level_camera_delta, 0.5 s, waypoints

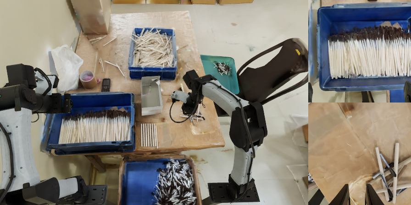R 165 821 482, -19 98 2, 39 5 92, 19. L -358 596 376, -1 88 48, 100 -1 4, 98. Camera 950, 1 84 55, 100 -1 0

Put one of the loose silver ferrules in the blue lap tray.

R567539528500451477499 L500500500
